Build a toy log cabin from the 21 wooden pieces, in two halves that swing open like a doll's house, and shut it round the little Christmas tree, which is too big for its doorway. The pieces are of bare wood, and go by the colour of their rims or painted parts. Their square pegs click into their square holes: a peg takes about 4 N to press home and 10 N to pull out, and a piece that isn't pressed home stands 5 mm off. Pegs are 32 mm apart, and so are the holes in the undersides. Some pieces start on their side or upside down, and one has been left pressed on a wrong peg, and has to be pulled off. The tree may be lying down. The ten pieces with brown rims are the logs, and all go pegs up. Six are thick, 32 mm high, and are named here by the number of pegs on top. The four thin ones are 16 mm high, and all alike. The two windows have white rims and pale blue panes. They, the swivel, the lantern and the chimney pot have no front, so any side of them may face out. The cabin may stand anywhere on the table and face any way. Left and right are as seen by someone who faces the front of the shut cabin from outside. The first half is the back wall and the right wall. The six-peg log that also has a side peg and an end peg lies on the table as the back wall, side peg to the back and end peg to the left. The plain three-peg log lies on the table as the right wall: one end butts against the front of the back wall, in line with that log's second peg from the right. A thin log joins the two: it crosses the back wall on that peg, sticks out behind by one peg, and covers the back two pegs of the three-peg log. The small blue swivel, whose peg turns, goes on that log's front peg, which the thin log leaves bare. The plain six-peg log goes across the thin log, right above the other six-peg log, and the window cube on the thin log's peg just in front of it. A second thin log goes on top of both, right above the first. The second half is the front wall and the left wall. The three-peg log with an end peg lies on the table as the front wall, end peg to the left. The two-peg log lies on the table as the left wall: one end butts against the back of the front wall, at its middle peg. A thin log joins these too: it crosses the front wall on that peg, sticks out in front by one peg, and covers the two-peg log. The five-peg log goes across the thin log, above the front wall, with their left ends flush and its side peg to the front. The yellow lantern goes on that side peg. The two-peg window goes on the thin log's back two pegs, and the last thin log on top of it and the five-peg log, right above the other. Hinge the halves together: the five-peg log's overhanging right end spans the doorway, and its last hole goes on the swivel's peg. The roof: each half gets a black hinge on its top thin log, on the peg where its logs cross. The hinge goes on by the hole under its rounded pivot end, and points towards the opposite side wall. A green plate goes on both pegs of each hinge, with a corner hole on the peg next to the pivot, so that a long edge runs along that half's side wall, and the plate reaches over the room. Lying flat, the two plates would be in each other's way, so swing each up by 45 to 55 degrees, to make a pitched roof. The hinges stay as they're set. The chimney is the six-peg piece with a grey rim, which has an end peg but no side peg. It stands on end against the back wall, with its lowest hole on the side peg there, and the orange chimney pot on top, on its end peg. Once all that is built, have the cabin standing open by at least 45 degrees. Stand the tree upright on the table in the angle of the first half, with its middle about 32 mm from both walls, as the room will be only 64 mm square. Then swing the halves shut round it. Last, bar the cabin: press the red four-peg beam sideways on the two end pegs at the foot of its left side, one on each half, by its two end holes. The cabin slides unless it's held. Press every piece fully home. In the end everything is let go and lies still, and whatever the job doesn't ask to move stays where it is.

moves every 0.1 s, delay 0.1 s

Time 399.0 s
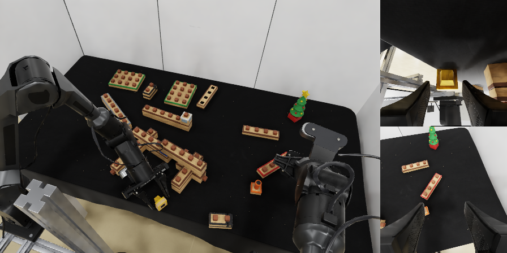C551 R566630328531574560588501453059 L479680326546570446577499564047

L501500502
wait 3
R491503508498495502500 L497491506
R482505516495490503500 L493482512500500498500
R476505521494487504500 L487474520502500497500
R473503522494487504500 L482468522503502496500
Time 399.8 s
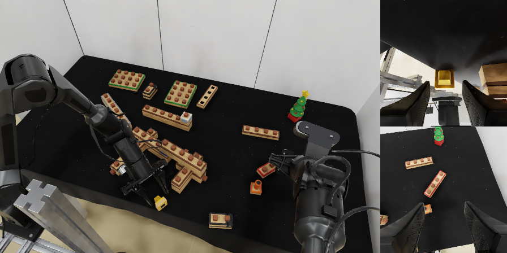C551 R561633333523578559593501463059 L477675332548571448576496565047

R474503519493487504500 L479469521503503497500
R471505518492487504500 L475473521507505497500
R468506518492486503500 L473477523512506496500
R470505515493488503500 L477481520512505496500
R468505514493488503500 L476485519513506497500
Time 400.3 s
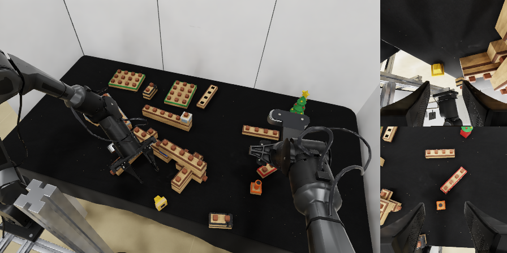C551 R549636340509584553598501482059 L469666344550576458577483561047

R464506514492487503500 L474486519515507497500
R469505512493488502500 L478488515513507497500
R467507510492488502500 L477489515514506498500
R463508508491487501500 L477489517516506498500
R466506507492489501500 L479491515514506498500
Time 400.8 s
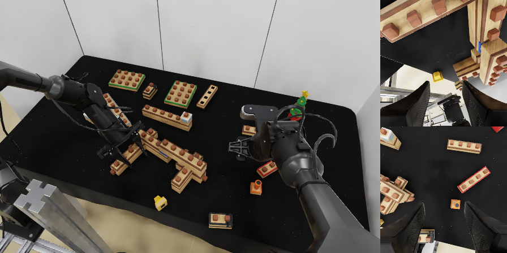C551 R536641344500590544600501499059 L461661352550581468581471551047

R465507505492489501500 L478491517515506499500
R462509504492488501500 L477491518517506500500
R464508502493489501500 L479492516516505500500
R464509500492488500494 L478492516517505500500
R461510498492488499494 L477492517517505501500
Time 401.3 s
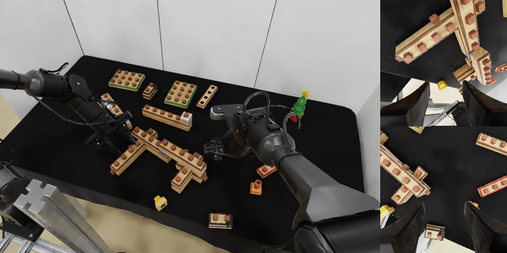C551 R522645346494594533599501517056 L453657359549585482583460539047

R463509497492489499500 L478492516516505501500
R463510495492489499500 L477491516516505502500
R462511493492488499500 L476491516517505503500
R463510492492488498500 L477492515517504503500
R463511489492488498500 L477491515517504503500
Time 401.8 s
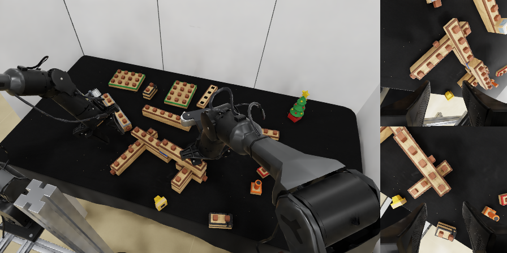C551 R504652344492597521593500537053 L443653367546589501586455523047

R462512487492488498500 L476491515517504504500
R463512486492489497500 L476491514516505504500
R463512484492489497500 L476490513516505505500
R464512482492489497500 L475490512516504506500
R466513480492489496500 L476490512516504506500
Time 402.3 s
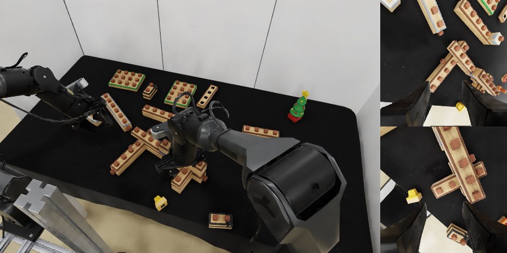C551 R489659338494599510585500553053 L434649373541590517590457509047

R467515478493489496500 L475490512516504507500
R468517477493489496500 L475489511516504507500
R469518477493489496500 L475489510516504507500
R478524482495493497500 L471487511518504509500
R486529487496496498500 L467484512520504511500
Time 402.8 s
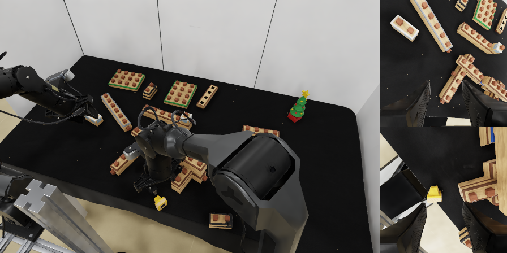C551 R478667330500600502575499566053 L425644377534588533593464498047

R493521494 L463482512521504514500
R497511497 L463482510521503515500
R498502498 L475488506514502511500
R499499498 L478489504512502510500
R499499497 L479489503511502509500
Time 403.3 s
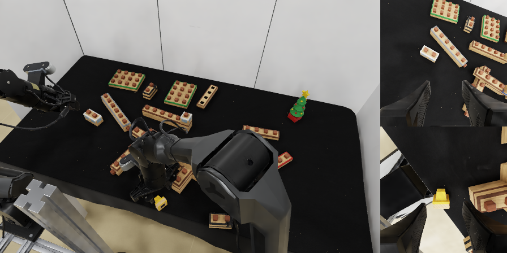C551 R477672329501600500574499567053 L411638381521583552598483488047

R499499497 L479488503512502509500
R499499498 L484490503510502508500
L487492502508502507500
L489493501507501506500
L490494501506501505500
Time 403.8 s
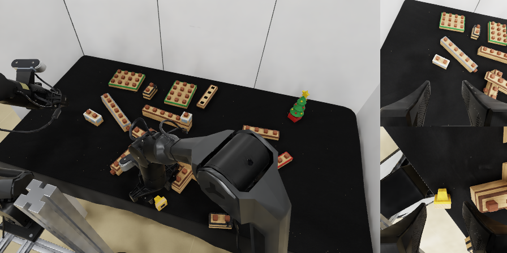C551 R477672329500600500575500566053 L406635382514579560599493485047

L491494501506501505500
L491494501506501505500
L492494500506501505500
L492495500505500504500
L495496500504500503500
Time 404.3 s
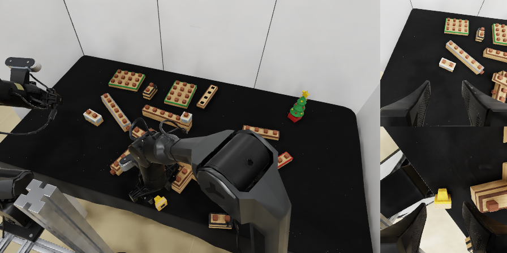C551 R477672329500600500575500566053 L402633382510576564599499485047

L497497500503500502500
L499498500
hold
hold
hold
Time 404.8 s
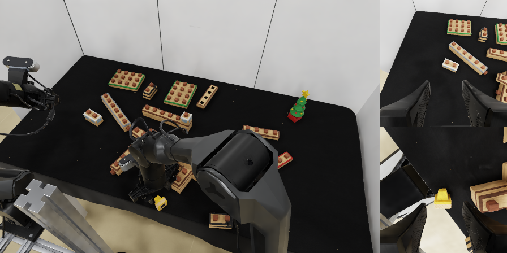C551 R477672329500600500575500566053 L401632382508575565599502485047

hold
hold
hold
hold
hold
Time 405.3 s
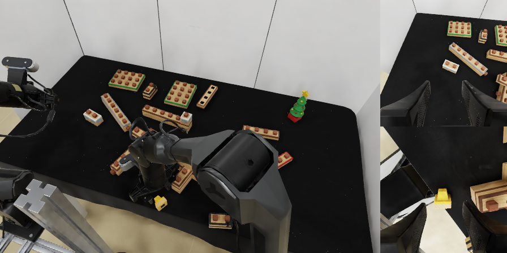C551 R476672329500600500575500566053 L401632382508575566599502485047

R500509498
R500515497
R500519497501499500500
R499518498
R499517499
R499515500
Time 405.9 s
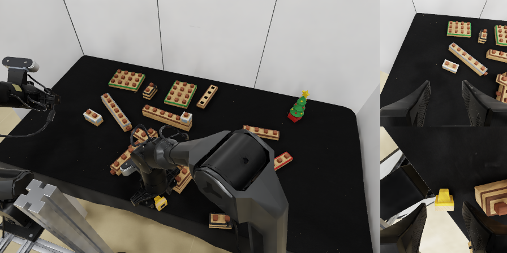C551 R477677327500600500575500566053 L401632382508575566599502485047

R499514501
R500513501
R500512501
R500512501
R500511501
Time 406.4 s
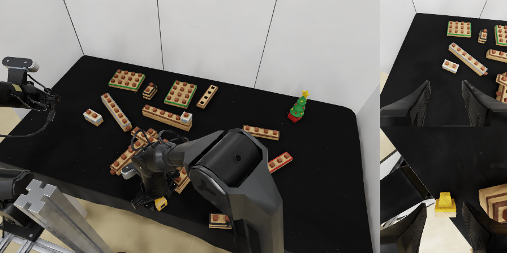C551 R477680327499600500575501566053 L401632382508575566599502485047

R500509501
R501507501
R501506501500499499460
R501505501500499499460
R501505501500499499461
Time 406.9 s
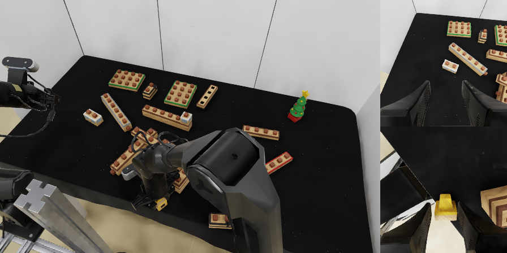C551 R477681327499600500575501566030 L401632382508575566599502485047

R501505502500499499470
R500504502500499499470
R500504501500499499470
R500504501
R501504501
R500504502
R500504502
R501504501
R500504502
R500504502
R501504501
R500493502 L513501505500501494500
R500482502 L525501510501501488500
R500469507501503500490 L535501513500501484500
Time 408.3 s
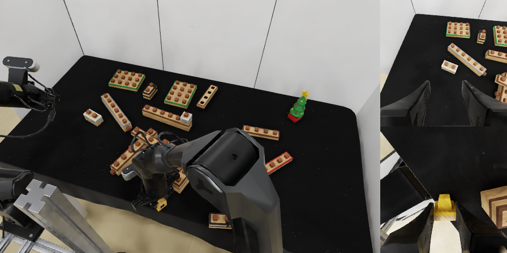C551 R477681327500600500575500566030 L404631383512573568599499483047

R499458512502506501490 L539503513499499481500
R499456515502507502490 L537504511497499482500
R502457520502512503490 L538504510497498482500
R504458524502516503490 L540505509496498481500
R504463522502516503490 L535504507496498483500
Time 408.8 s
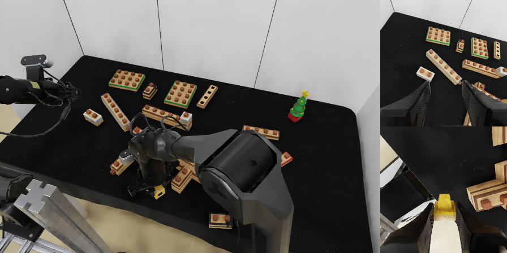C551 R476667333498600502582500558030 L420632388530569566595475483047

R505463523502517503490 L537505505494497483500
R506463524502518504490 L540506503493497482500
R506467521502516504490 L534506503493496484500
R508468521502516504490 L535506502493496484491
R510468522502518504490 L539506500492496483491
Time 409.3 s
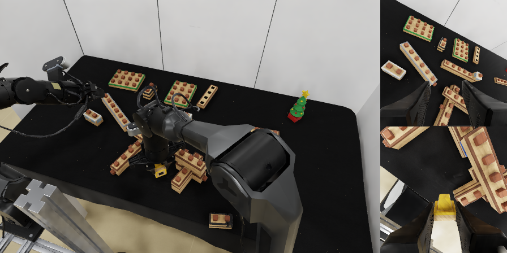C551 R479655344495600506593502536030 L436635388544566561587452489042

R509471519502516503490 L534505500493496485495
R510474519501517503490 L535507498492495485488
R512476520501518503490 L537508496491494485488
R512479518501516503490 L533508496492495487494
R513484519500517502490 L533509493490494487488
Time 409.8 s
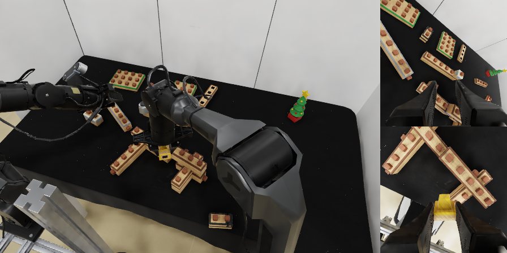C551 R482648352494599509599504516030 L450638386553562557577436499028

R514488520499517502490 L535511491489493486488
R513490517499516502490 L532510492490494488494
R514496517498516501490 L532511490490493488491
R514500518498517501490 L533513487490492487491
R513501517497516501490 L531511488491492488500
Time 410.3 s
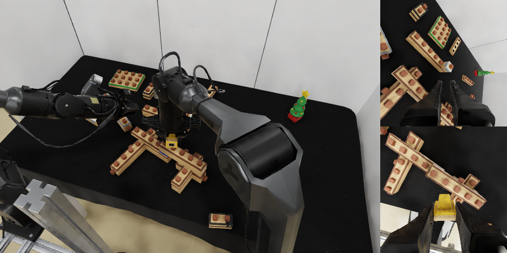C551 R488647361495599510599506491030 L464643380560560553563424515005

R515505517497517501490 L529514485490491489495
R516508518497517501490 L529517481489491490495
R515510517497516501490 L527517481489491490500
R515511517497516501490 L525518479490490490500
R515513517497516501490 L524519477490490491500
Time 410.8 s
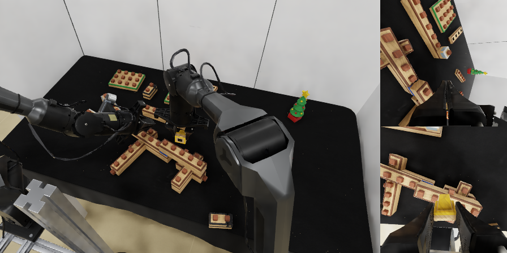C551 R495653368498600506595504470030 L475650371563559551550419532000

R515514517497517501490 L524521474490489491500
R515516515497517501490 L520522472491488491500
R514517514498516501490 L516522470492488491500
R514518513498516501490 L514522469493488491500
R509511511500512501490 L509516479496491494500
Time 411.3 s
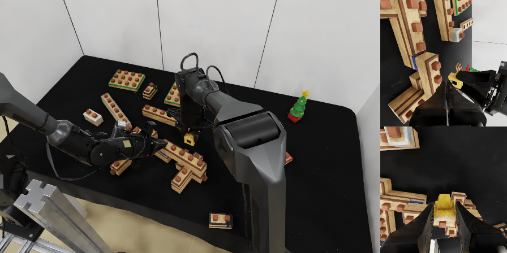C551 R502663372501600501587500450030 L483659357562557553535419547000

R502510505501508501490 L505515479497491494500
R497510500501505501490 L503514478499491494500
R496512497501504501490 L502514477499491493500
R496512494 L500513481499492494500
R496510495 L500511485499493495500
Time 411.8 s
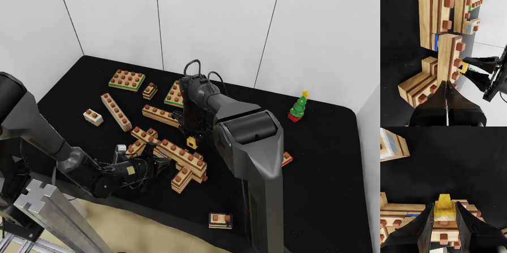C551 R502667372500600501583500444030 L484664348562553558524417551000

R496505497 L501507491499495497500
R497501499 L504507499500497498500
R498499500 L505507504
L506508506501498500500
L507507507
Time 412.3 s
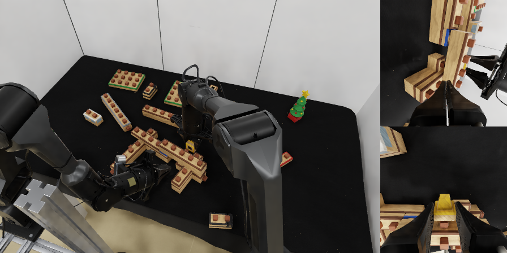C551 R502669371500600501583501444030 L485666346562552559520417552000

L508506507501498500500
L508506508
L507506507
L504505506
L502504504
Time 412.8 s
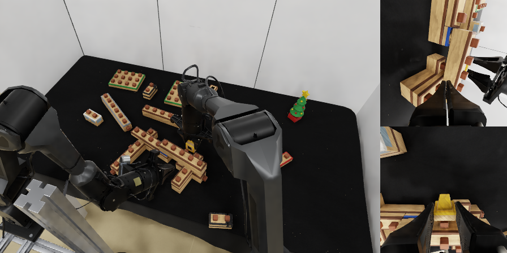C551 R502669371500600501583501444030 L487668348561551560518417552000

L501503503
L501502503
L501502503
L501502503
L501502503
L501501502
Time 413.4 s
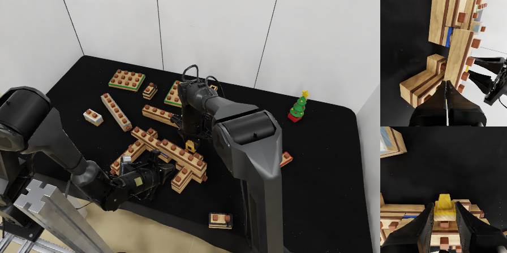C551 R502669371500600501583501444030 L487668349560551561518417552000

hold
hold
hold
L504502504500500499500
L507503507
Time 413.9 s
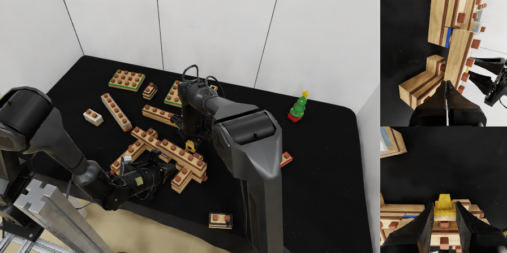C551 R502669371500600501583501444030 L488669349561551561519416552000

L508503508
L507503508
L506503506
L504503503
L504503502
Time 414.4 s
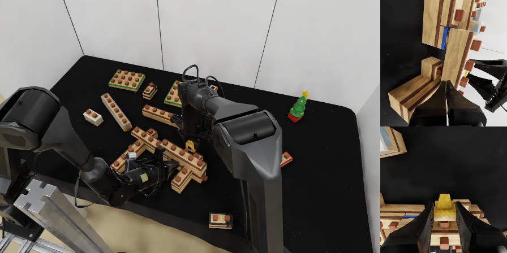C551 R502669371500600502583501444030 L490669353561550562518416551000

L504504503
L505505504
L503504502
L501504500
L500504499
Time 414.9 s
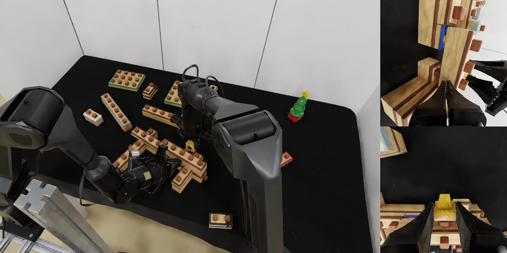C551 R502669371500600502583501444030 L492670354561549562518415550000

L500503498
L500503498
L500503497
L500503498
L500502499
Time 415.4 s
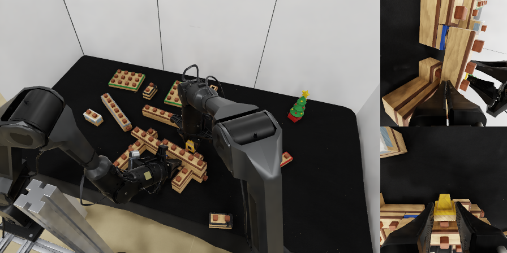C551 R502669371500600502583501444030 L492671354561550561518416552000

hold
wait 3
R498500498499501500490
R496499496
R496499496
R496500497
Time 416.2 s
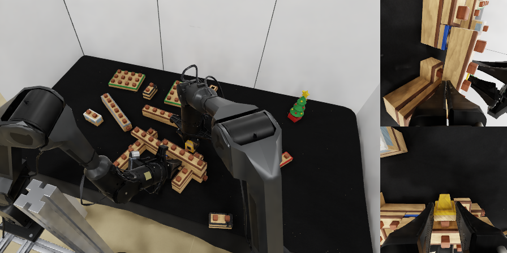C551 R501669371500600502582501443030 L492671354561551561518416552000

R498500497
R499501497
R500501496
R500502496
R500502497
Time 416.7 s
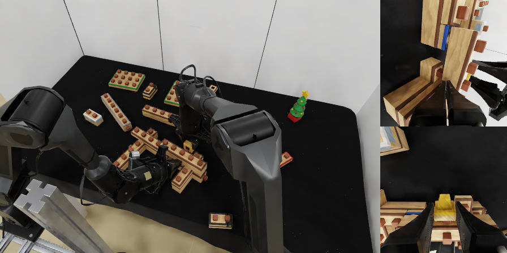C551 R500668370500600502582501443030 L492671354561551561518416552000

R500502497
R500502498
R500502498
R500501498
R500501498
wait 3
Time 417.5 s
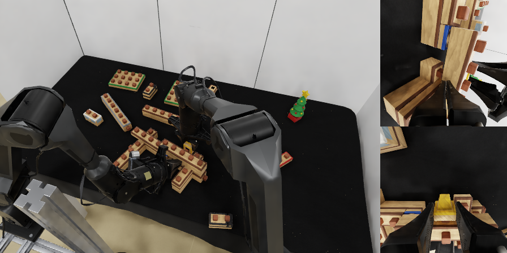C551 R500669369500600501582500443030 L492671354561551561518416552000

hold
R501501500
R502503499499500501490
R502502499
R501501500
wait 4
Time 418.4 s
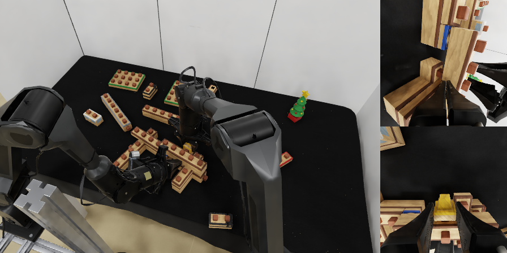C551 R500669369499600500582500443030 L492671354561551561518416552000

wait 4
R499500500
R498500499
R498499498
R498500498
R498500498
R499500498
R499500498
R499500498
R499500498
R499500498
R499499499
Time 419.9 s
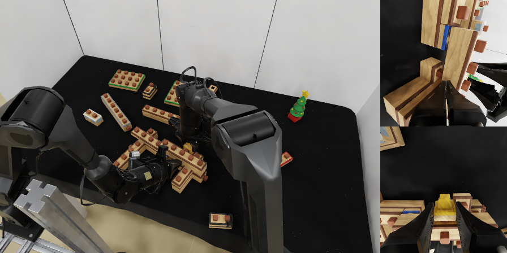C551 R500669369499600500582501443030 L492671354561551561518416552000

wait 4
R499500499
R498500498
R493501491498501501490 L500497504501500499500
R488502484495501502490 L501494507502498498500
R483502477492500503490 L501490512503497496500
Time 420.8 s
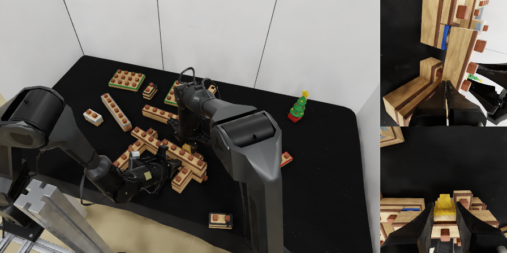C551 R499669367499600500582501442030 L492671354561551561518416552000

R477503470490500504490 L501486515504496495500
R474504465488499504490 L502483519505495494500
R473504462486499504490 L502480522506494493500
R473504462487499504490 L502480521506494493500
R474504463487499504490 L502481521506494493500
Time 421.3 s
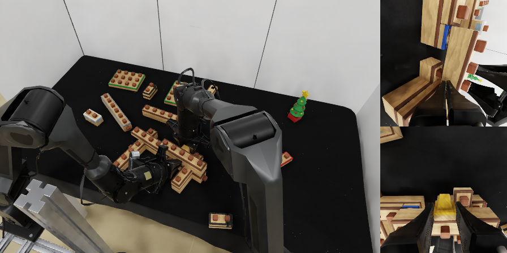C551 R498669366498600499581501442030 L492671354561551561517416552000

R474504463487498504490 L502480521506494493500
R474504463487498504490 L502480521506494493500
R480503472490499503490 L502485516505496495500
R485503479493499502490 L501489511504497496500
R488502484495499501490 L501491508503498497500
R489502486495499501490 L501492508503498497500
R491502490497499501490 L501494506502499498500
R493501493 L501495504
R495501495498499500490 L501496503501499499500
R497501497499499500490 L500497502
R498500499500499500490 L500498500501500500500
R500500501501499500490 L500499499500501500500
R501500504502499499490 L500500499
R501500504
R501500502
R501500502
R501500502
R501500502
R501500502
R501500502
R501500502
R501500502
R501500502
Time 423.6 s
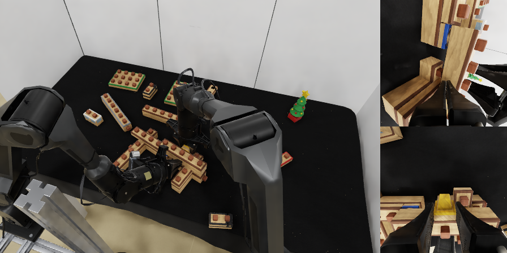C551 R498669366499600500581501442031 L492671354561551561517416552000

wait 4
R501500501500500500518
R501500501500500500517
R500500501500499500514
hold
hold
hold
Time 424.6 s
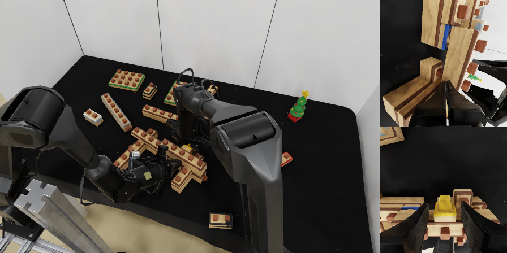C551 R499669367500600501582501443046 L492671354561551561518416552000

hold
R499489500500501501500 L494497492
R499478501 L488493484
R498464502501504503500 L482484482503501503500
R499453503501507505500 L480476485507502506500
R499462506500514507500 L485472499512503511500
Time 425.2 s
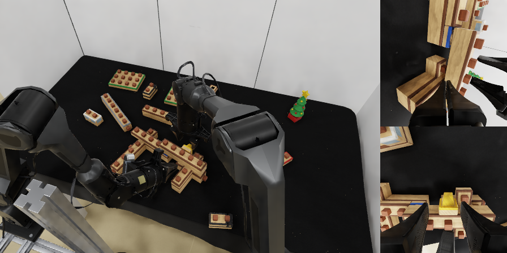C551 R498658370496600504580505441046 L487666349560551561523415548000

R499476508499520509500 L492473511514504514500
R499490509498523510500 L496473519515505516500
R499497511497523510500 L499474522514506517500
R498501513496523511500 L501474523513506517514
R498504514496524511500 L502474523513507517508
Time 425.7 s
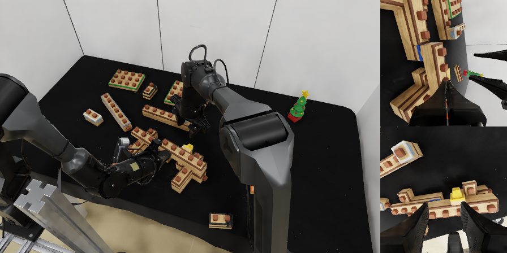C551 R498654374486599506561513422046 L484657356554550567543415529004

R498507515496524511500 L501475522512508517512
R499507516496524511500 L501477522512508517507
R499506518497524511500 L500480522512508517515
R500505519496524511500 L500482522512509517511
R500505520496523511500 L500486522512509517516
